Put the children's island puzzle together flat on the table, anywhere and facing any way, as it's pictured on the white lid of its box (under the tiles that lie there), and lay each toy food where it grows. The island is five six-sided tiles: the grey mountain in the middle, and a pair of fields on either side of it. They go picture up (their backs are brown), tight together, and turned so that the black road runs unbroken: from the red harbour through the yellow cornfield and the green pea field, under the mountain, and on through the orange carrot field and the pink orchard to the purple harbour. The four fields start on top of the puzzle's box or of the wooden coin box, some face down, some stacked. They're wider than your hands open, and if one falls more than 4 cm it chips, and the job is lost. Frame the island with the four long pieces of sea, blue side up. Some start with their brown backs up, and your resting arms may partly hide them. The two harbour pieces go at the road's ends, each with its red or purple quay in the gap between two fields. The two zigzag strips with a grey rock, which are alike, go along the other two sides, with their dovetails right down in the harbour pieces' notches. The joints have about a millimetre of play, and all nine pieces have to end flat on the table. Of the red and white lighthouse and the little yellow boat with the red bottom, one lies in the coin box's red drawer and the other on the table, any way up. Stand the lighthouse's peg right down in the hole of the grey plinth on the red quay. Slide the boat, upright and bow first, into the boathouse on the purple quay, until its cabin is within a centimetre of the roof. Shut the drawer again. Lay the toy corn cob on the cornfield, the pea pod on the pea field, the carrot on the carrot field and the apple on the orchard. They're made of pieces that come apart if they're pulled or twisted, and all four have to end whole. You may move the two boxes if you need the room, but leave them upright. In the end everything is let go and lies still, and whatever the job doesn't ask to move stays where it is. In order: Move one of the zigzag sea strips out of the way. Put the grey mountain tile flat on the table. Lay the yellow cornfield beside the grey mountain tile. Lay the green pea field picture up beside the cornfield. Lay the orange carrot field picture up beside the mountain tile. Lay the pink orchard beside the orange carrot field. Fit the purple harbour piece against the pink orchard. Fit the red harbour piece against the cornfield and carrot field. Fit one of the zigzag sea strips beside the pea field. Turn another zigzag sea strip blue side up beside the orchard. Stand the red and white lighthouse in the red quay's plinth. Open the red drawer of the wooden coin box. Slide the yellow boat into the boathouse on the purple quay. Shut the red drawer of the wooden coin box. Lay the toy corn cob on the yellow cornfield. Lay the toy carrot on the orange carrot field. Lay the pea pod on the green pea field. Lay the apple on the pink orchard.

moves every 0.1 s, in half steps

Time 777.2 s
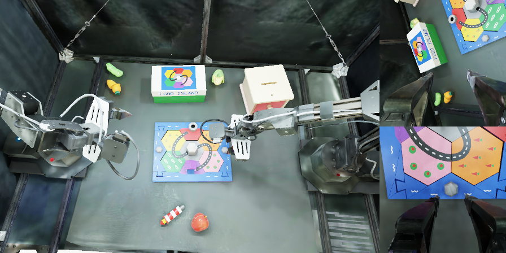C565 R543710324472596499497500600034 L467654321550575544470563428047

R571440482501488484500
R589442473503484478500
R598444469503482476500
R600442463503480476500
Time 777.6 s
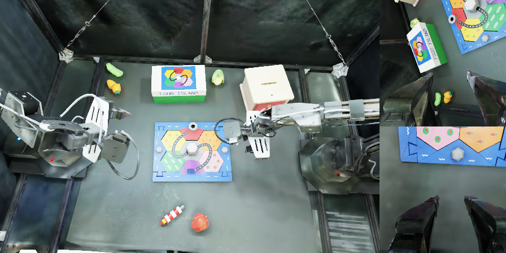C565 R557698321483598498490500599034 L467654321550575544470563428047

R602444461503480474500
R602444463505480474500
R604444462505480472500
R569468476503486480500
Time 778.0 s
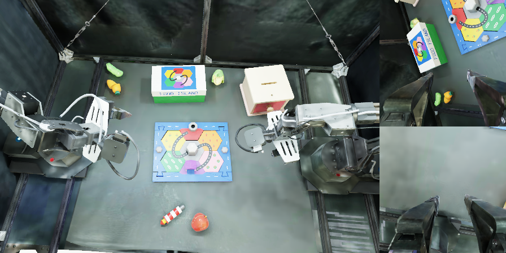C565 R574687315496600499479500598034 L467654321550575544470563428047

R531490488501492490500
R508502496500498494500
R504506498
R502506498
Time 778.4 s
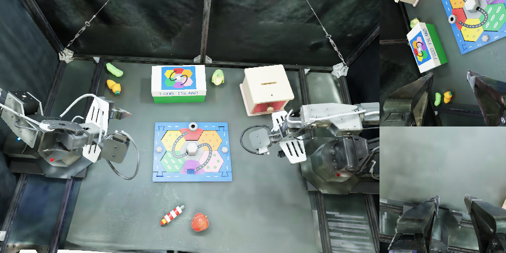C565 R576686314498600499478501598034 L467654321550575544470563428047

R500506498
R500506498
R500504498
R500502498
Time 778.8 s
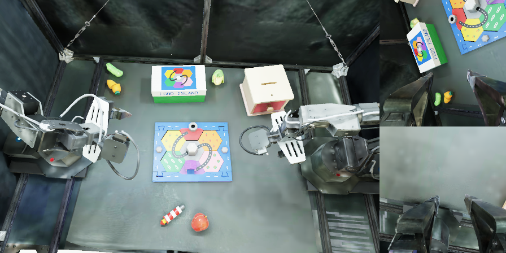C565 R577687314500600499478501597034 L467654321550575544470563428047

hold
L500500500500502502500
L504502496502506506500
L511506487507512510500
L519510479509518512500
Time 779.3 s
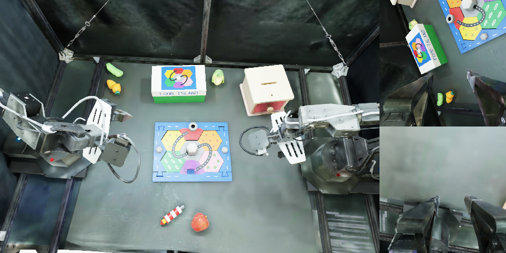C565 R577687314500600499477501597034 L468655320549576544463563432047

L524514471509524516500
L528518462511530519500
L534522456513536523500
L537526450515540525500
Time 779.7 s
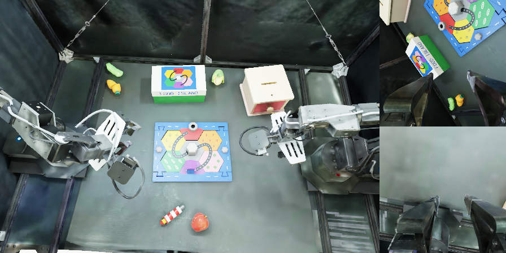C565 R577687314500600499477501597034 L473659314546579541443562446047

L539532444515544527500
L541536440515548527500
L543538436516552529500
L541544434514554529500
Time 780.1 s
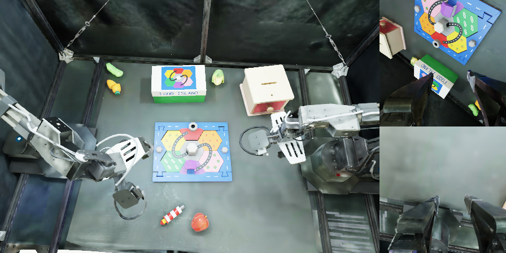C565 R577687314500600499477501597034 L480666304543583536419553475047

L540548432514556529500
L538554430514556531500
L536556430514558529500
L536558430514558529500
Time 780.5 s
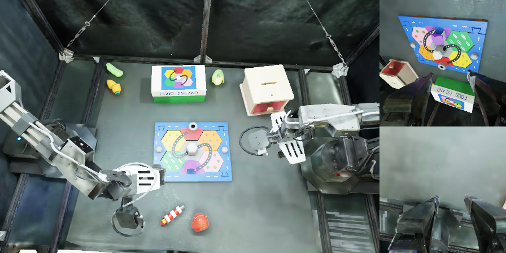C565 R577687314500600499477501597034 L487677292538587531407536512047

L532560432511556527500
L530560432509554526500
L527560435507552524500
L523558439507552522500
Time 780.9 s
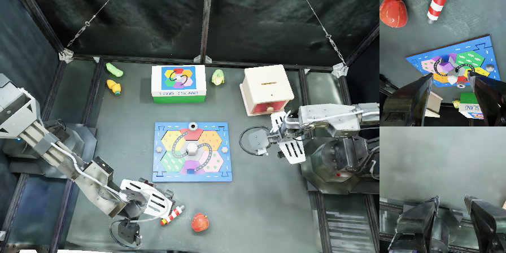C565 R577687314500600499477501597034 L492689281532591526413517546047

L519554443505550520500
L517552447505546520500
L513548451503540516500
L512542457503536514500
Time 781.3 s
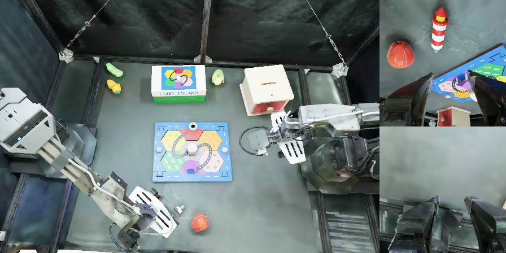C565 R577687314500600499477501597034 L494700273527593523428504569047

L508534462501530512500
L508524468498524508500
L507516474498518506500
L503506482498512504500
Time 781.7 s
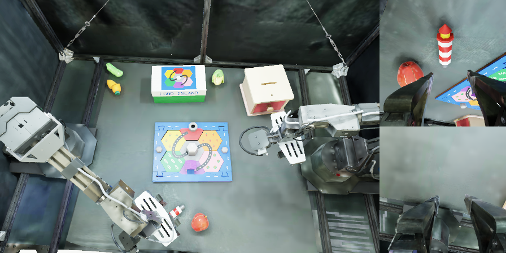C565 R577687314500600499477501597034 L495706269525595521438499579047

L501498486498506500500
L501492490
L502490492
L502490494
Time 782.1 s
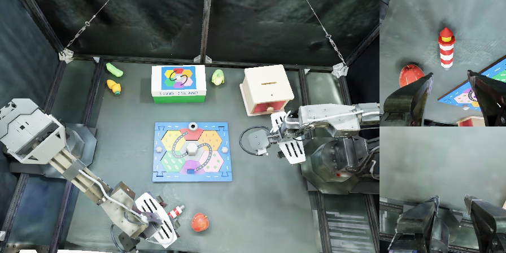C565 R577687314500600499477501597034 L495707268525595520439498580047

L502488494
L502490496
L500492496
L500492496
L500492496
L502492498
L502492500
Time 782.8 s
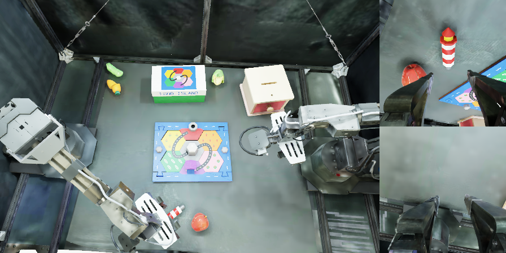C565 R577687314500600499477501597034 L496706267525595520440499580047

L500496502
hold
hold
hold
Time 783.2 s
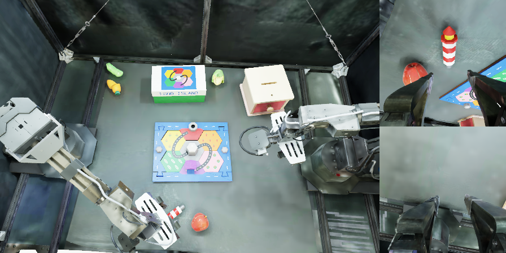C565 R577687314500600499477501597034 L496706267525595519440500580047

hold
L500526502
L500544502
L496554504
L492558506502500506500
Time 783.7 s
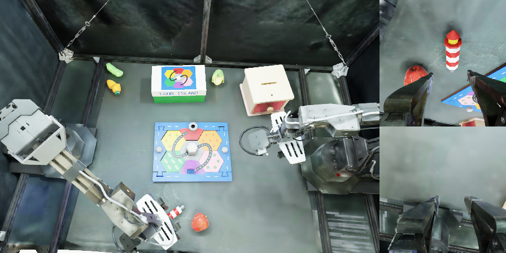C565 R577687314500600499477501597034 L496709266527595518440502580047

L492556506502500506500
L494550508
L492546508
L492542508
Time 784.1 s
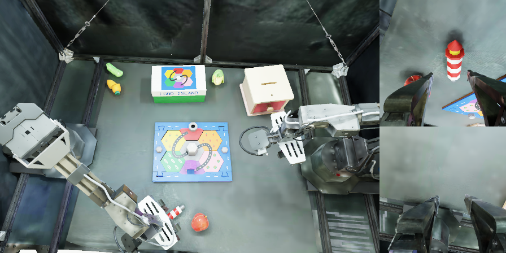C565 R577687314500600499477501597034 L496714266527595517441502581047

L493540510
L491536511
L493536510
L492536508
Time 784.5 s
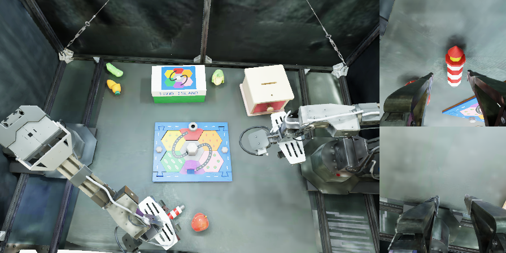C565 R577687314500600499477501597034 L496717266527595517441502581047

L493532510
L493526510
L491522511
L491522511
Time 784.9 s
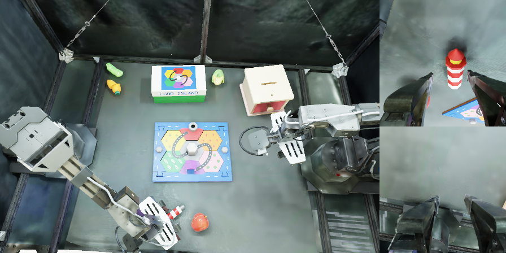C565 R577687314500600499477501597034 L496718266526595517441502581047

L491522511
L494516506
L496510504
L498504504
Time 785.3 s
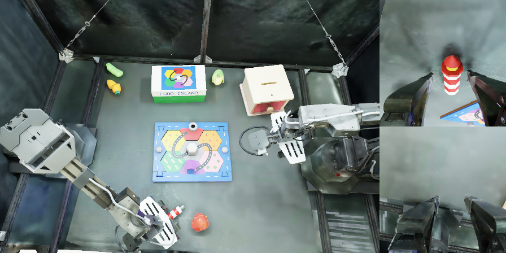C565 R577687314500600499477501597034 L495720267525595518441500580047

hold
hold
hold
hold
L502498500500500500460
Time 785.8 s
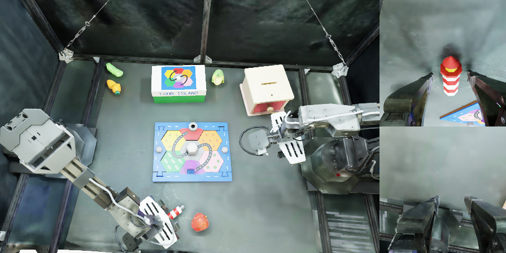C565 R577687314500600499477501597034 L495721267525595519441500580040

L502498500500500500460
L502500500500500500467
L500500500500502500479
L500500500500502500479
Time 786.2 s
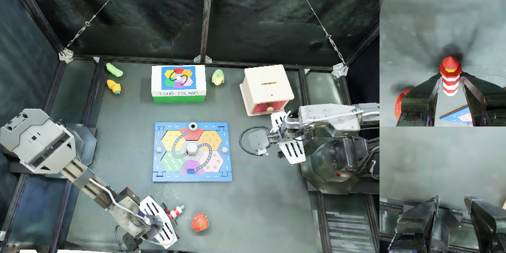C565 R577687314500600499477501597034 L495721267525595519441500580022

L502498500500500498479
hold
hold
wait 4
L498478500
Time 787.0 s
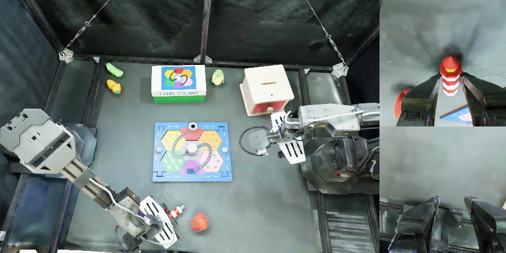C565 R577687314500600499477501597034 L495721267525595519441500580022

L498460502
L495450514492490496490
L491450524481480491490
L488460537475472487490
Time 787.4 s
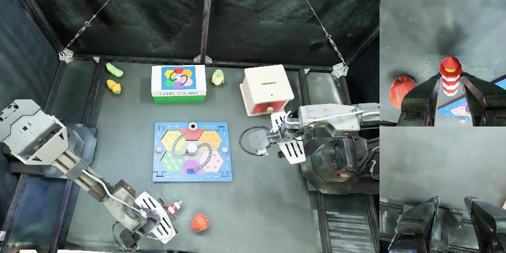C565 R577687314500600499477501597034 L494715271526595516435505575022

L486466543471468485490
L486472545471468485490
L486474543471468485490
L486474543473468485490
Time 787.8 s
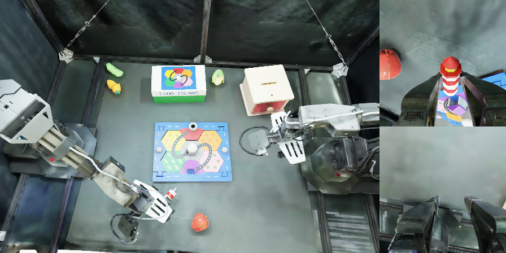C565 R577687314500600499477501597034 L491711279532595506422522559022

L484478543473468487490
L486478541473468485490
L488478541473466485490
L488480539473468485490
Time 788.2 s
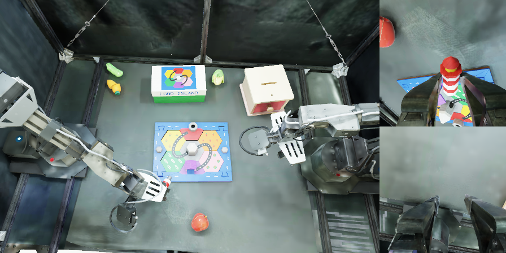C565 R577687314500600499477501597034 L488707287539592498415537537022

L490480539473468485490
L490482539473468485490
L490482541473466485490
L492482540473466485490
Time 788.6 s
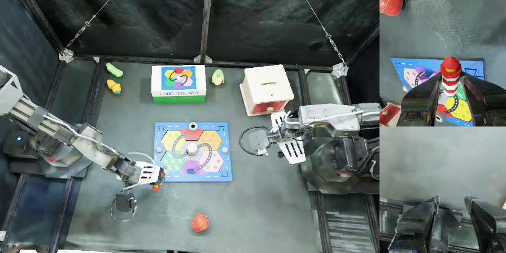C565 R577687314500600499477501597034 L486704294548588493413548513022

L494484540473468485490
L496484540473468485490
L498486540473466485490
L500488542473466485490
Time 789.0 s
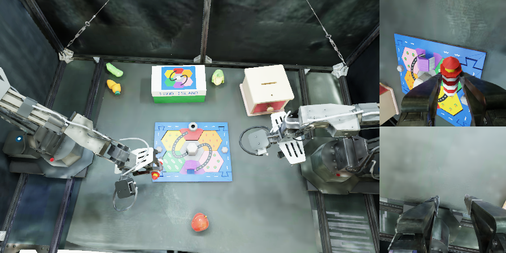C565 R577687314500600499477501597034 L485701302557581490418556487022

L502488542475466485490
L506488544475466485490
L508490542475466485490
L514490543475466487490
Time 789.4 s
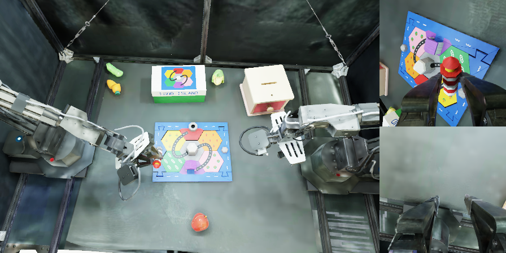C565 R577687314500600499477501597034 L485699310566575491429559462022

L516492543475466487490
L518494543475466485490
L520494543475466485490
L524494543475466485490
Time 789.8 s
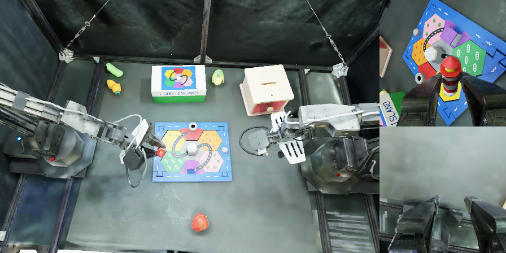C565 R577687314500600499477501597034 L488696318574567494444557440022

L528498543475466487490
L530502544475466487490
L532504544473466487490
L536506544473466485490
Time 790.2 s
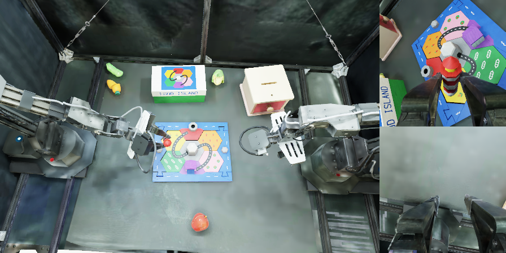C565 R577687314500600499477501597034 L493696325580560500462549422022

L540504544473468485490
L544500544473470483490
L550498545473470481490
L552496545473472479490
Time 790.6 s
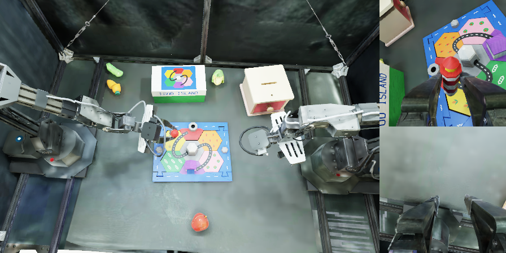C565 R577687314500600499477501597034 L499697333585553505483537409022

L552498545473472479490
L552498545473472477490
L553498547473472477490
L550498545475476477490
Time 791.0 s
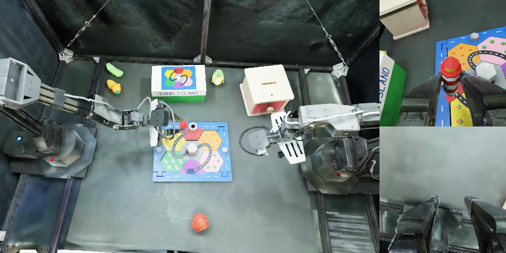C565 R577687314500600499477501597034 L506697340589544512502521402022

L544500540479480481490
L538500534485484483490
L527498523491490488490
L521504517491492490490
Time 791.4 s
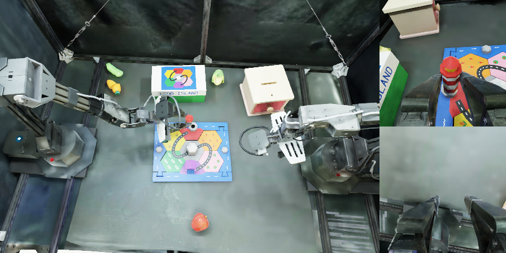C565 R577687314500600499477501597034 L511697345591538515512511401022

L519508513490492493490
L517512515490492493490
L517512513492492492490
L517508515492492492490
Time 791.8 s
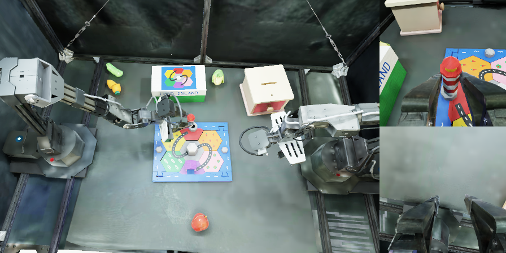C565 R577687314500600499477501597034 L512700346591537517516505401022

L517508513492492492490
L517508511494494492490
L513504509496496494490
L510500507
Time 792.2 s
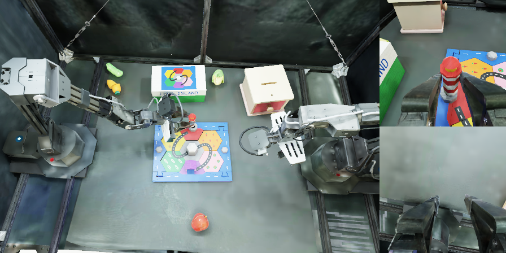C565 R577687314500600499477501597034 L513701347592535518519500402022

L508498508
L508496506
L508498504
L508498504
L506498502
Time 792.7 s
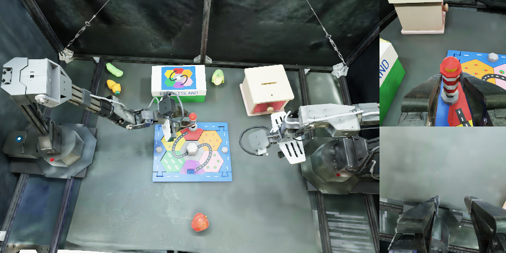C565 R577687314500600499477501597034 L514701348592534518520500402022

L504498502
hold
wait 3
L500506500
L502512500502500502490
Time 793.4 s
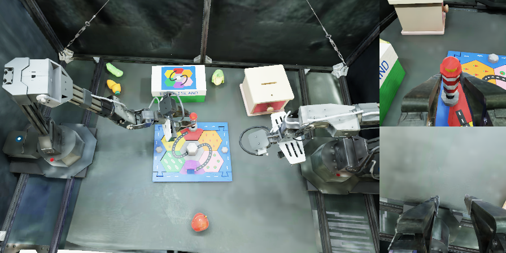C565 R577687314500600499477501597034 L514702348592534519520500402022

L502514500
L502508500
L500504498
hold
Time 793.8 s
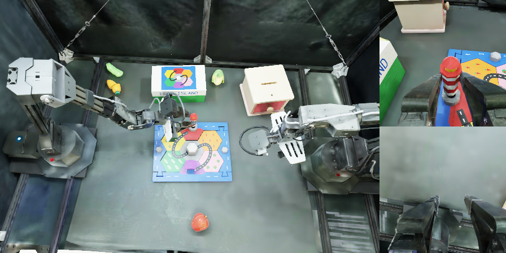C565 R577687314500600499477501597034 L515703348592535519520500402022

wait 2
L500502496
L500502496
L500500494
hold
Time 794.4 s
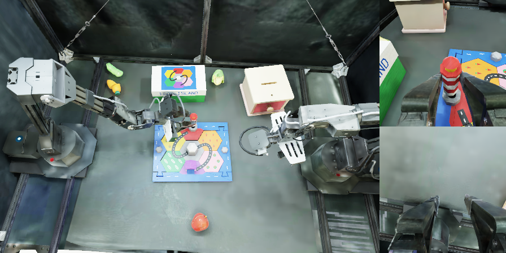C565 R577687314500600499477501597034 L515703349592535519521501402022

hold
L500500496
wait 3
L500506498
L500512500
L498512500
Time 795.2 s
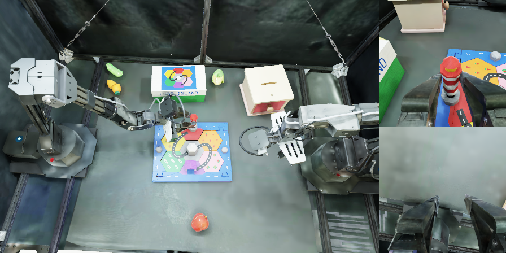C565 R577687314500600499477501597034 L515704348592534519520501402022

L498514500
L498516500
L498516500
L498516500
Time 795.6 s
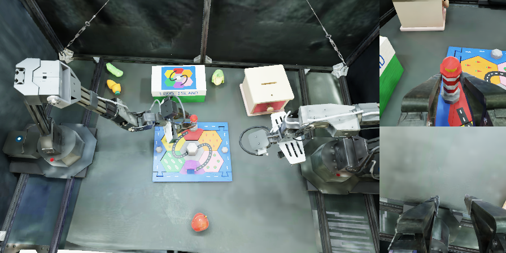C565 R577687314500600499477501597034 L515706348592534519520501402022

L498518500
L498514500
L498508500
L498504500
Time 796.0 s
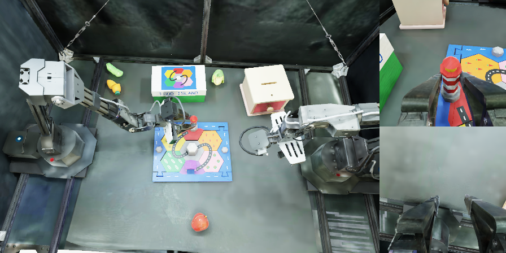C565 R577687314500600499477501597034 L515707348592534519520501402022

hold
hold
L498504500
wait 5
L498502500500500502516
L498502500500500502516
L498502500500500502513
hold
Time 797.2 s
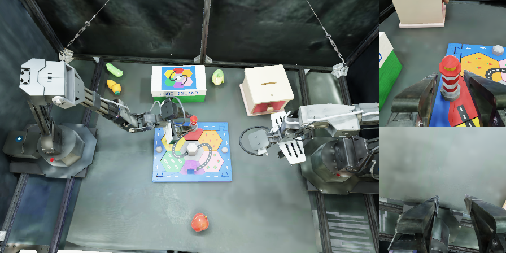C565 R577687314500600499477501597034 L515708348592535519520501402036

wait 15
L496498500
L490496499
L486496495
L484494495
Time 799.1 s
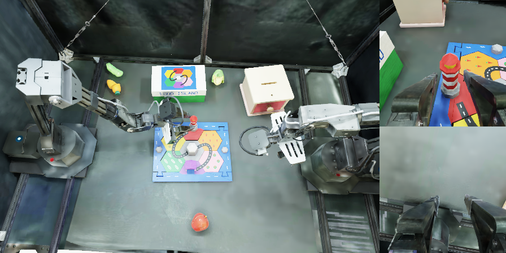C565 R577687314500600499477501597034 L513707348592535519520501402036

L468486492498500502500
L451480487
L433468474493502516500
L422460460489504529500
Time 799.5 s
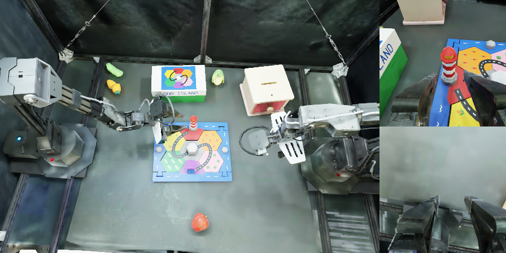C565 R577687314500600499477501597034 L504701345590540518520500402036

L413454452488504535500
L409454451488506535500
L407456451490506535500
L407458453492506534500
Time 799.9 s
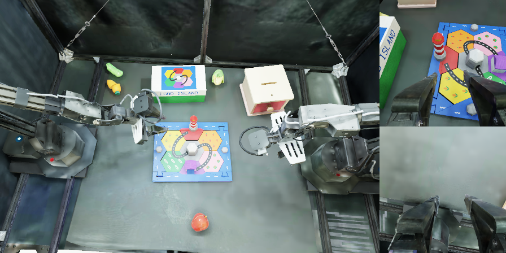C565 R577687314500600499477501597034 L488691337581557512516497401036

L409458449492506534500
L409456453498508536500
L416450456504510538500
L418446458502510540500
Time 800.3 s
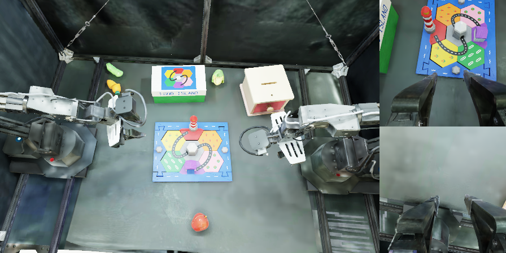C565 R577687314500600499477501597034 L471683329568573507512498401036

L424448458502510540500
L428450462502510542500
L436454465502510542500
L442458467504510542500
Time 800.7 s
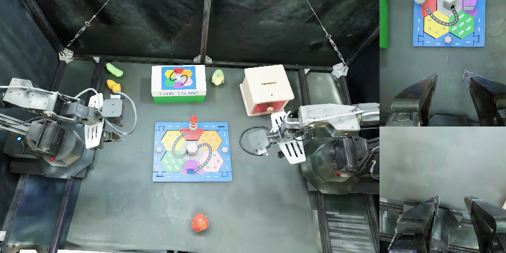C565 R577687314500600499477501597034 L457675323549587505506502400036

L467474478503506528500
L489488487501502514500
L504498498500498506500
L508500500
